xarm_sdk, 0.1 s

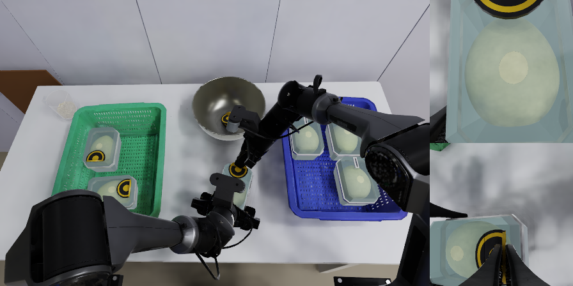R 307 -28 95, -27 51 -82, 86 -26 -45, 2. L 212 0 39, 50 -12 -85, -30 -95 -4, 81. Camera 1 5 728, 50 4 -87, 2 -100 -4
right.set_servo_cartesian([307.5, -28.5, 94.9, -151.4, -21.7, 61.6])
right.set_gripper_position(18)
left.set_servo_cartesian([211.5, 0.0, 39.0, -177.3, -31.2, -19.1])
left.set_gripper_position(690)

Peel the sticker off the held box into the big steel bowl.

right.set_servo_cartesian([306.2, -28.7, 114.7, -151.2, -21.3, 61.6])
right.set_gripper_position(0)
left.set_servo_cartesian([209.8, 1.8, 33.1, -176.7, -30.0, -19.2])
left.set_gripper_position(581)
